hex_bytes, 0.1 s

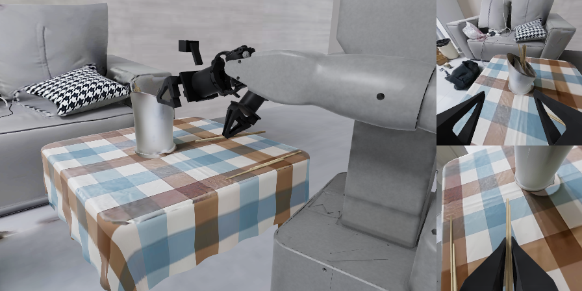R 26 273 890, -61 74 -29, -34 9 94, 9. L -105 141 770, -74 37 56, 61 3 79, 89. Camera 329, 0 33 94, 100 0 0

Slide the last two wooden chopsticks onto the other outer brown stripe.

7FB813805800800800FFF800800800800800800026
